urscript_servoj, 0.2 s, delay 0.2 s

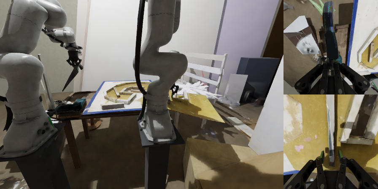R joints -27 -3 -2 -167 12 167 -26, 301 -483 45, 7 2 -100, -24 -97 -4, 55. L joints -26 29 33 -90 -18 112 15, 671 319 224, -2 -2 -100, -5 -100 2, 14. Camera -579 -153 414, 93 -12 -36, -13 -99 0
servoj([-0.4738, -0.0509, -0.0347, -2.9215, 0.2162, 2.9104, -0.4582]) # right
rq_move(94) # right
servoj([-0.4519, 0.5094, 0.5808, -1.5750, -0.3149, 1.9561, 0.2641]) # left
rq_move(214) # left

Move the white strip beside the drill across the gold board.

servoj([-0.4517, 0.0239, -0.0310, -2.9079, 0.3447, 2.9702, -0.5549]) # right
rq_move(255) # left
